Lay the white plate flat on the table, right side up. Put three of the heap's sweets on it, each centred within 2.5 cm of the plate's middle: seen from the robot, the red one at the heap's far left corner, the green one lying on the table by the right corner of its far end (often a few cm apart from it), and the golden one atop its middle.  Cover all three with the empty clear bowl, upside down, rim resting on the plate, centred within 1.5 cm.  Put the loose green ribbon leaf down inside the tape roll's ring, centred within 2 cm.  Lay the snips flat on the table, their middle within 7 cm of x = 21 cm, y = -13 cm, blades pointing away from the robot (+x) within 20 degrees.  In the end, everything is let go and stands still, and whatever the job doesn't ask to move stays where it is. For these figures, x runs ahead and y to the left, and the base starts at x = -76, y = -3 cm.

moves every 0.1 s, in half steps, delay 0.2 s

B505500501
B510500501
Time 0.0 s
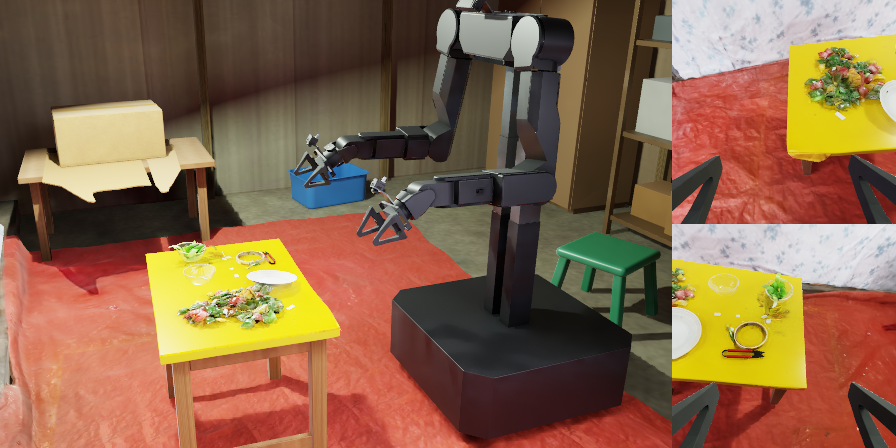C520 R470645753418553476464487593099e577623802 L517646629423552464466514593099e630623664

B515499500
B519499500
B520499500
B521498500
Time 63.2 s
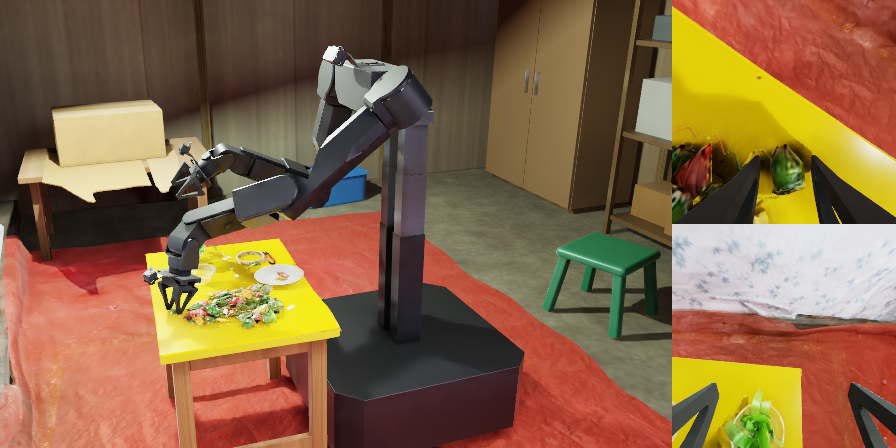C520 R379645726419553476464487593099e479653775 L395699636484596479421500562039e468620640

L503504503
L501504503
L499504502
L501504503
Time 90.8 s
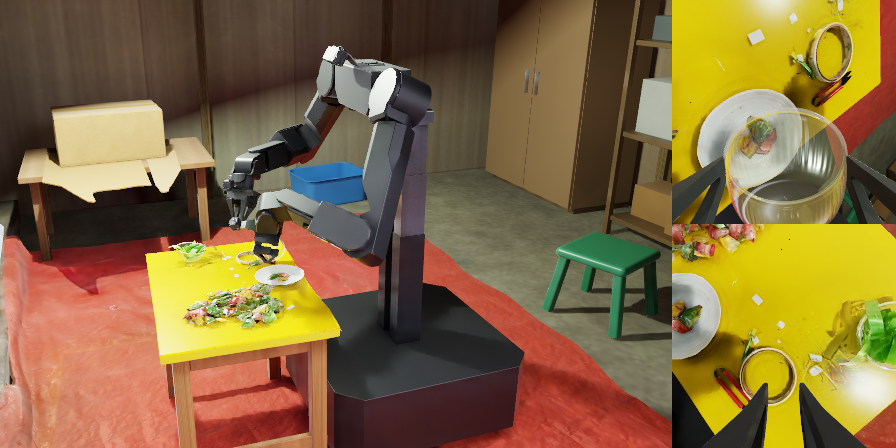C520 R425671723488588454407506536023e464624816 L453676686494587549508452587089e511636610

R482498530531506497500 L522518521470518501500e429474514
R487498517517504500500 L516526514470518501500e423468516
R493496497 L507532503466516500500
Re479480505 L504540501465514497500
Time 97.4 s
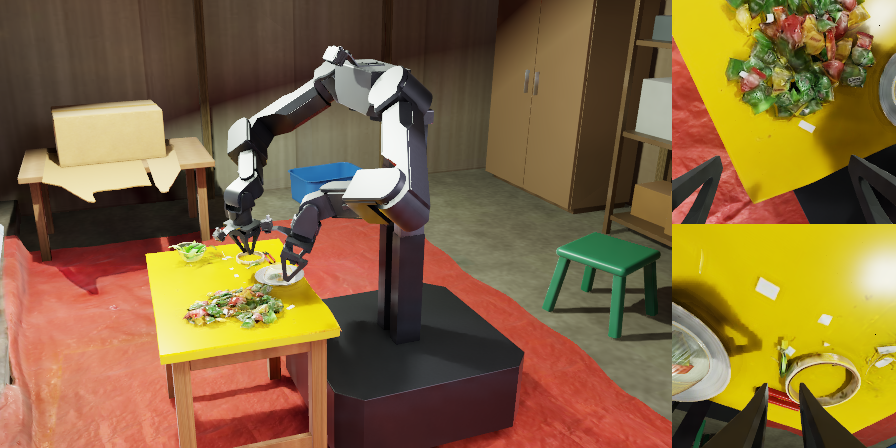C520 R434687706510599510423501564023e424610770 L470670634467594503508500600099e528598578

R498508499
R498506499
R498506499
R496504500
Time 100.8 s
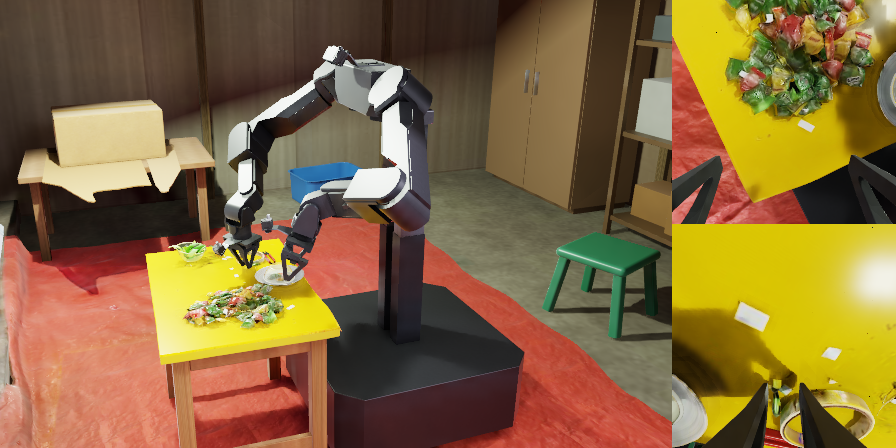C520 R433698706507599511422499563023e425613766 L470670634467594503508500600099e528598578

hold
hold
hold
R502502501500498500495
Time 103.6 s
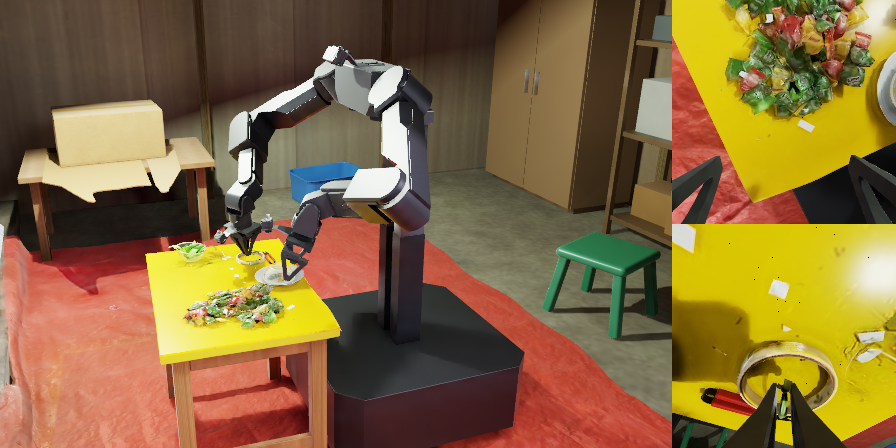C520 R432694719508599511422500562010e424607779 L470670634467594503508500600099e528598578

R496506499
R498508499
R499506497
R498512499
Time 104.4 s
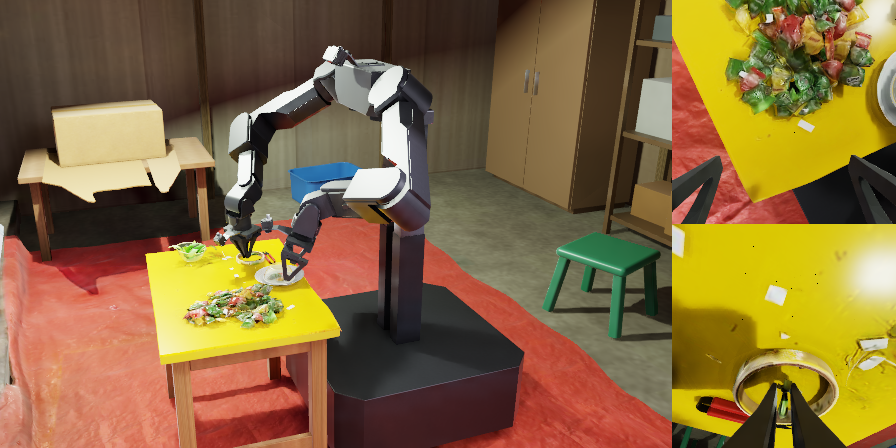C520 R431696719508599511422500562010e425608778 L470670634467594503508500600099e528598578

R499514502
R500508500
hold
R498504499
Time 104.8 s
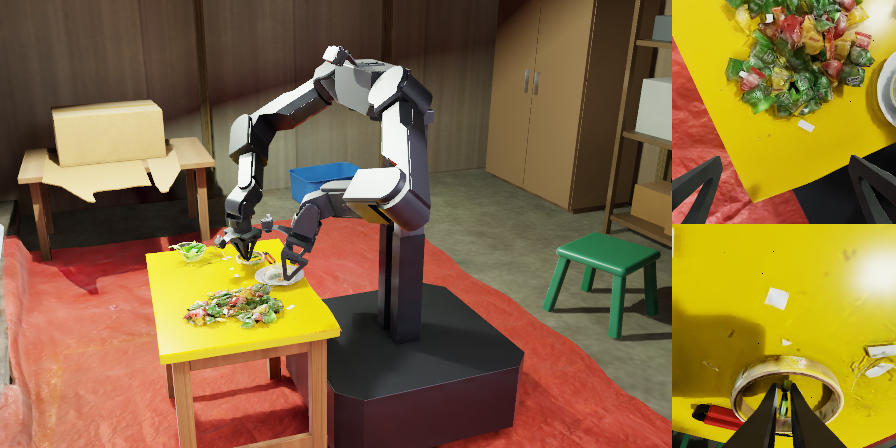C520 R432698719508599511422500562010e425609778 L470670634467594503508500600099e528598578

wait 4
R497502501500500500518
R500502500500500500518
R497500501500500500512
R500502500
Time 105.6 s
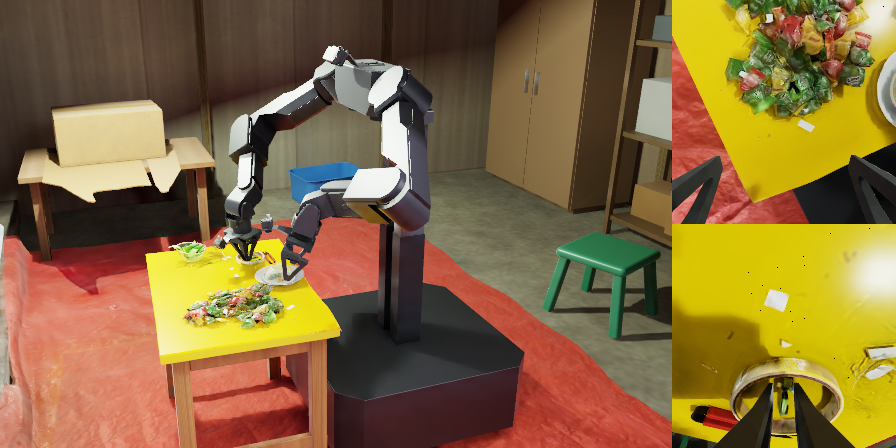C520 R431698719508599511422500562021e425609777 L470670634467594503508500600099e528598578

hold
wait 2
R499480502500494500500
R499458502500490500500
R499444497495476502500
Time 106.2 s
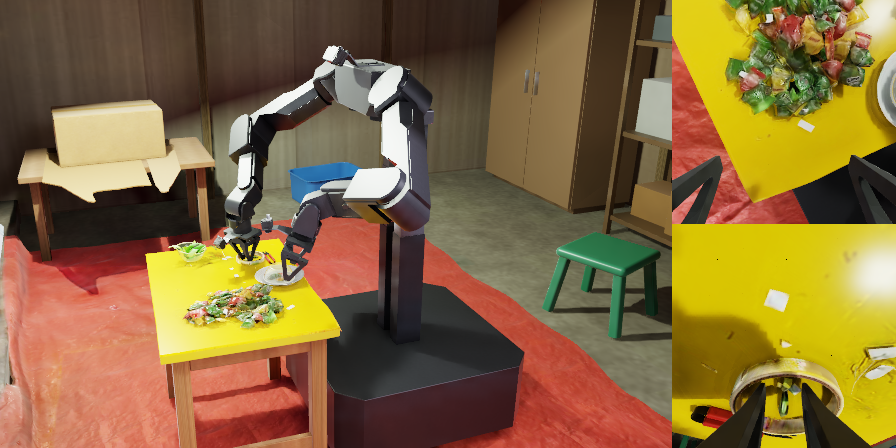C520 R432698719509599511422500562027e425608777 L470670634467594503508500600099e528598578

R489440496492466504500
R497448503493462502500
R503452503493462502500
R511456504495464502500
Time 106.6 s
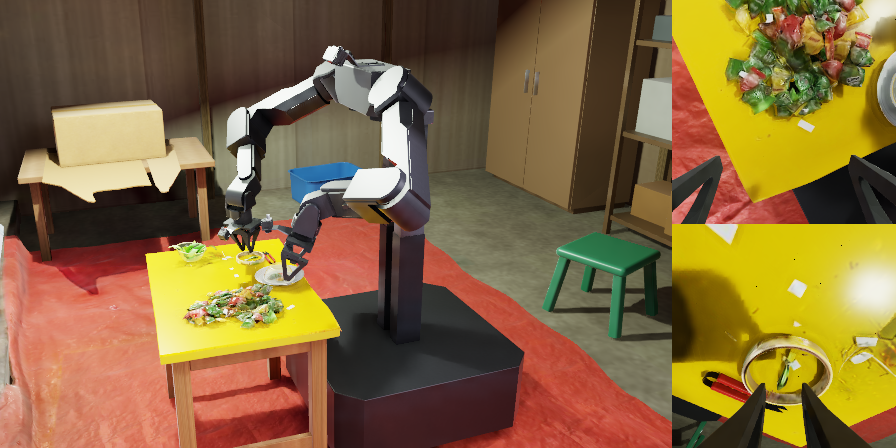C520 R432690718506599510411501546027e423602779 L470670634467594503508500600099e528598578

R515460501495464502500
R528464500494462500500
R532468501494462500500
R536472501494462500500
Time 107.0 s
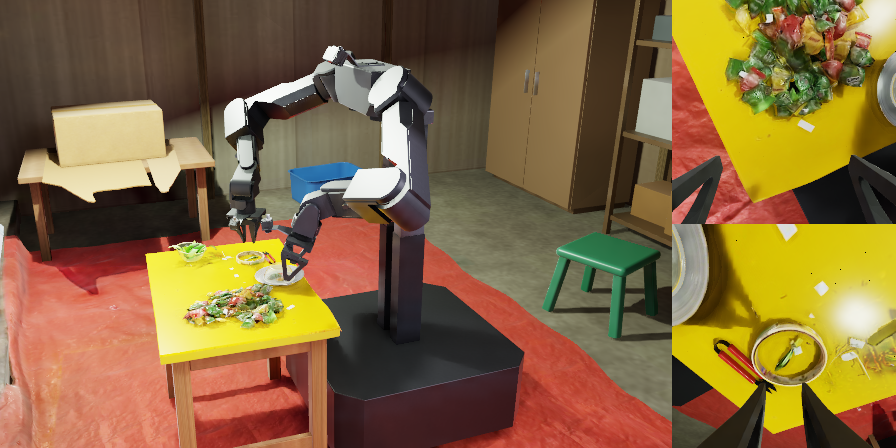C520 R434683718503600508402502521027e420596780 L470670634467594503508500600099e528598578

R537472497493462502500
R542474496493462502500
R542474496494462500500
R540482496494462500500
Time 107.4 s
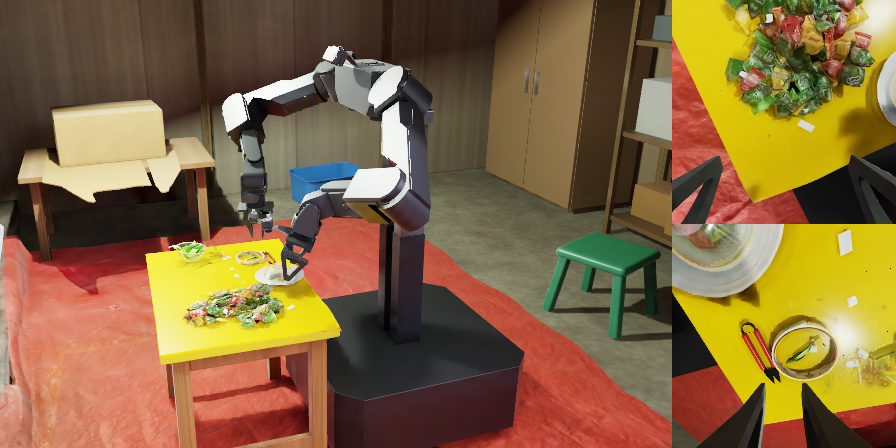C520 R441678717501600505400501493027e419592780 L470670634467594503508500600099e528598578

R533486493493462502500
R530510494496474499500
R522528491496486499500e508534496
R518536496498492499500e512542502
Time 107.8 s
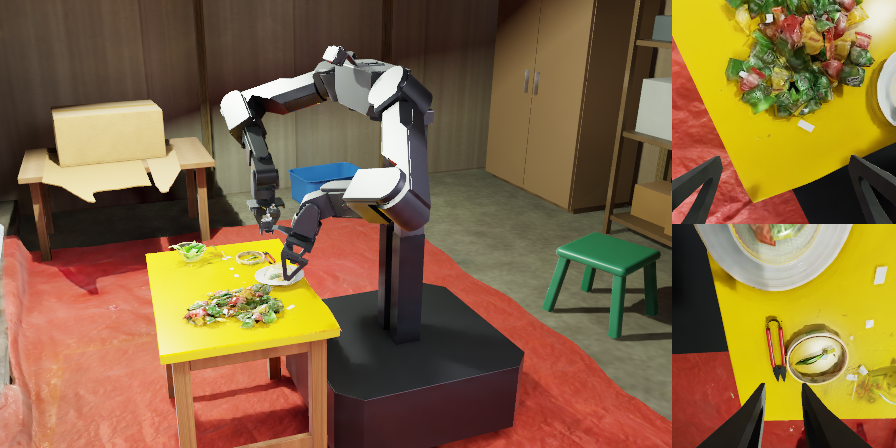C520 R448677717499600502405500469027e419591779 L470670634467594503508500600099e528598578

R514528503
R502518501
R497518497
R497522497
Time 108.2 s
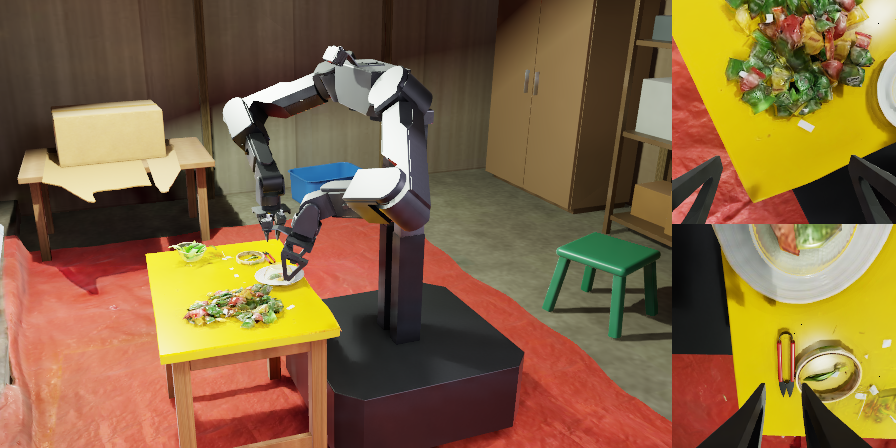C520 R451682717500600501407500464027e420596778 L470670634467594503508500600099e528598578

R503522499
R506522502
R502520501e509522505
R502520501e510522508
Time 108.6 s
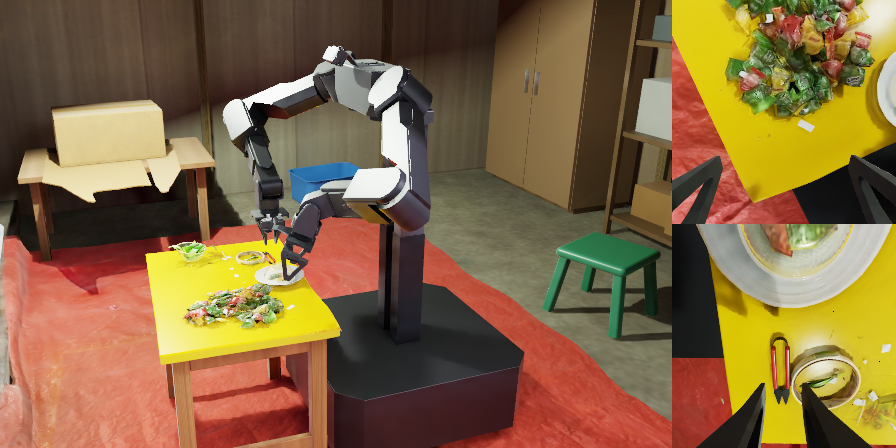C520 R450684716499600500407499464027e420597777 L470670634467594503508500600099e528598578

R503516499
R496506499
R497500497
hold
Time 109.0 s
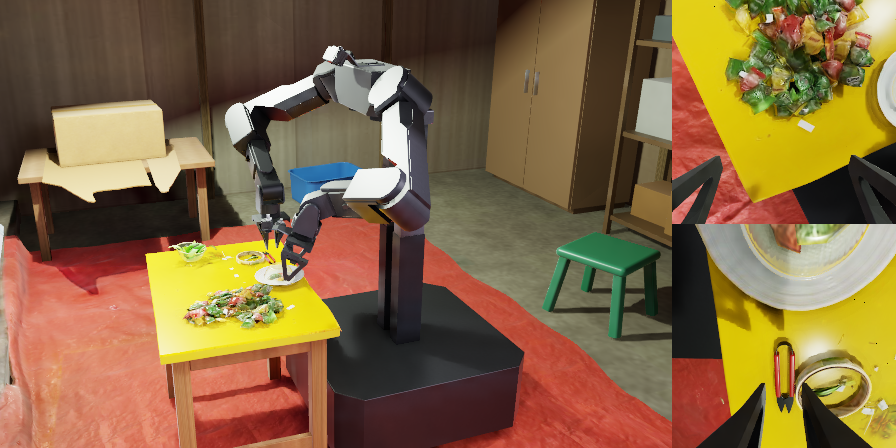C520 R451688717500600501407500463027e421600778 L470670634467594503508500600099e528598578

hold
hold
hold
hold
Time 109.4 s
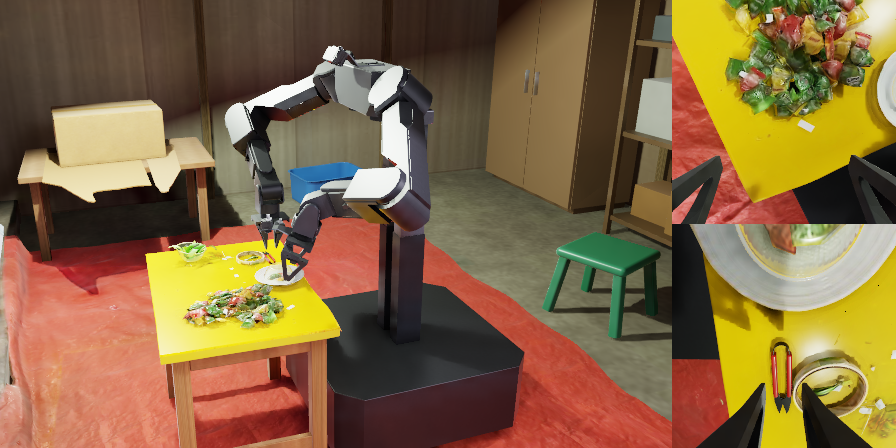C520 R450687716499600500407499463027e421600778 L470670634467594503508500600099e528598578

R504518501500498500511
R506532502500496500511
R504530506503498499506
R504530508
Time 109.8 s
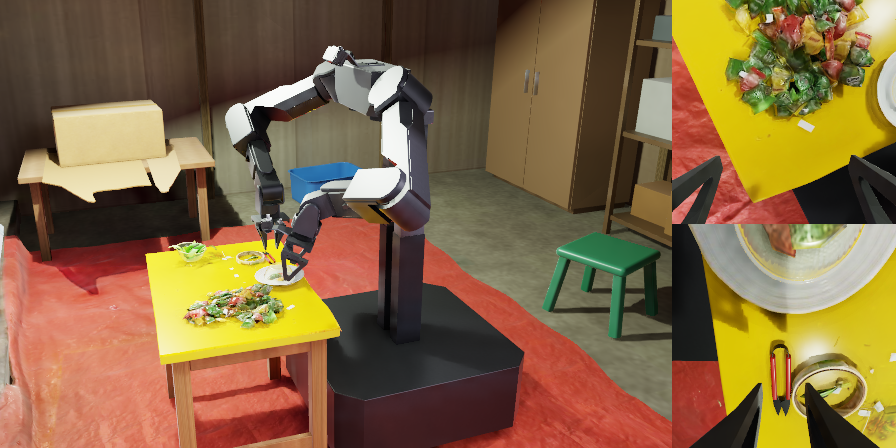C520 R450689716499600499407499463034e421600778 L470670634467594503508500600099e528598578

R500528504500498500500
R504530506
R504520506
R500512504e507514503
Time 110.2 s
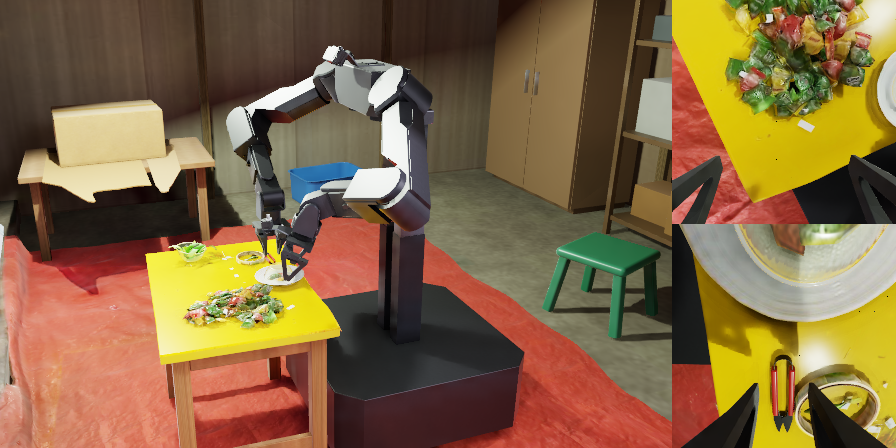C520 R451693716499600499408499461037e422603777 L470670634467594503508500600099e528598578

R499508502e507512505
R499508502
R494506504
R494506504
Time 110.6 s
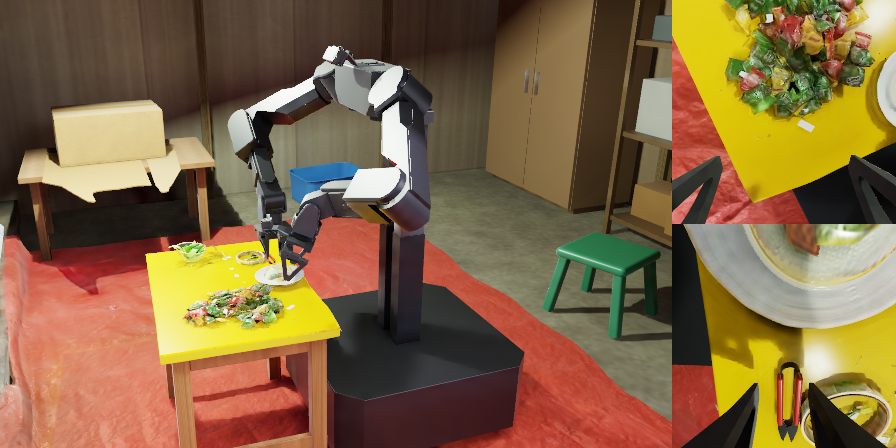C520 R452695716500600499408500460037e423605777 L470670634467594503508500600099e528598578

R495512502
R497516501
R499514502
R504516500
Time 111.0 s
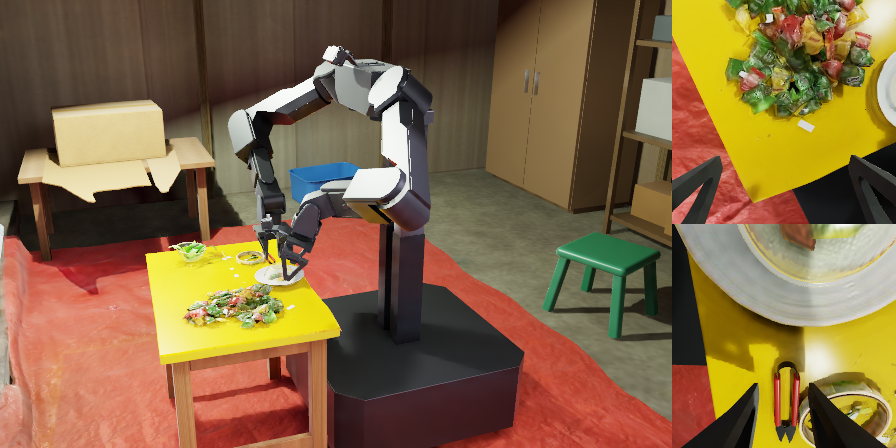C520 R451696717499600499408499461037e423605777 L470670634467594503508500600099e528598578

R505518498
R506516500
R506510502
R506506500
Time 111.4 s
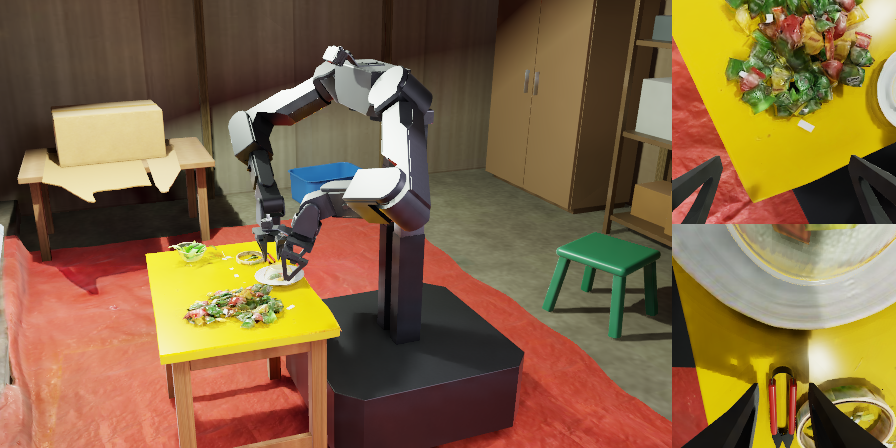C520 R450698717499600499408499462037e424606776 L470670634467594503508500600099e528598578

R506506500
R506506500
R506506500
R504504500
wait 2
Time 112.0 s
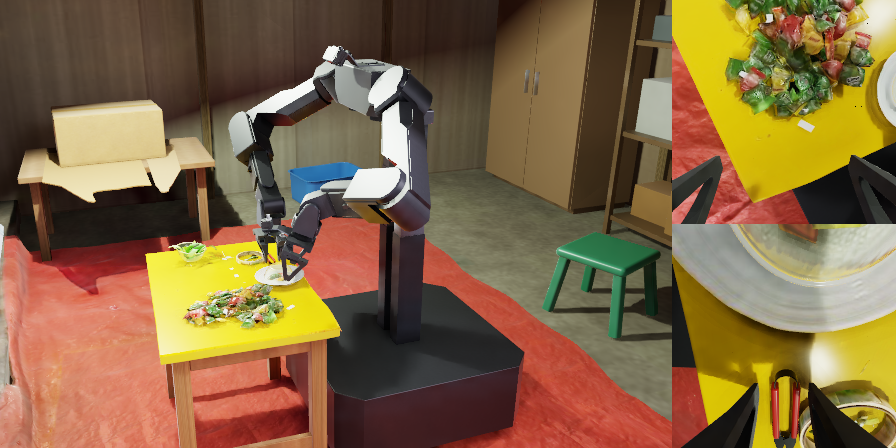C520 R451699717499600500408499461037e424607776 L470670634467594503508500600099e528598578

hold
R500502500500498500494
R500502500500498500494
R498502499500500500488
R498502499500500500488
R498500499500500500488
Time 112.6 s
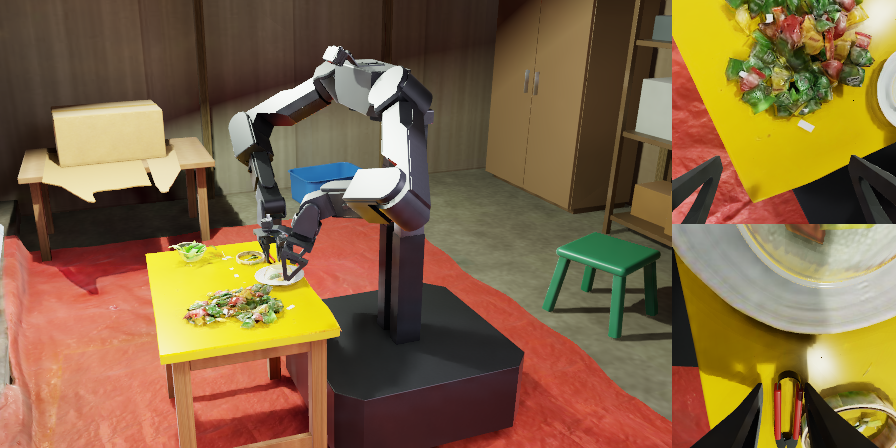C520 R451699717500600500408500461029e424607776 L470670634467594503508500600099e528598578

R500500500500500500488
R500500500500500500488
R500500500500500500494
R500500500500500500494
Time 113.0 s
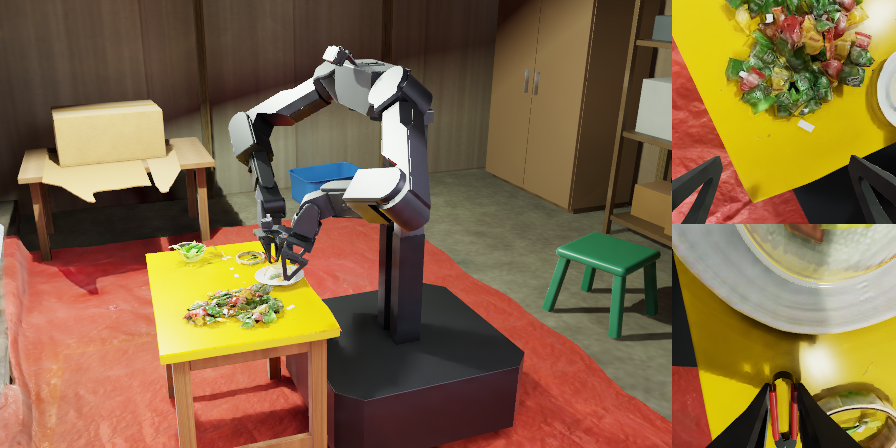C520 R451699717500600500408499461020e424607776 L470670634467594503508500600099e528598578

R502476501500498500494
R506454502500496500504
R506438496498480499500
R493434497497468501500
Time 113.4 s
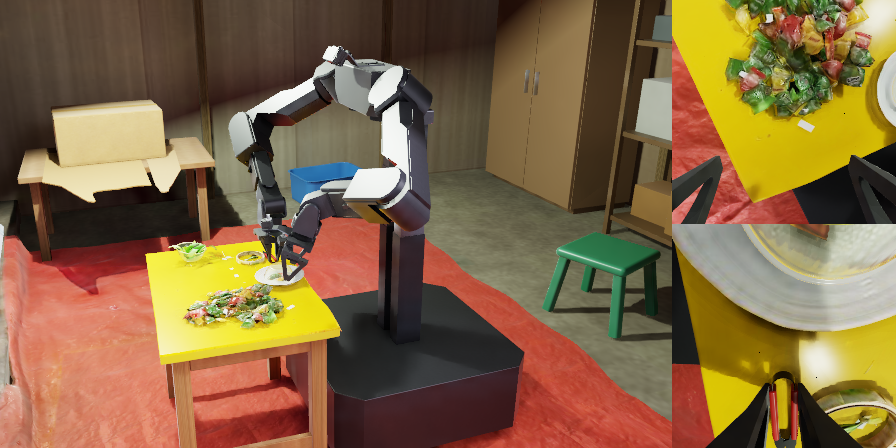C520 R452697717500600501408500460020e423606776 L470670634467594503508500600099e528598578

R475450486497466501500
R468470482499464502500
R457488471499466502500e486476469
R447498459499464504500e486482458
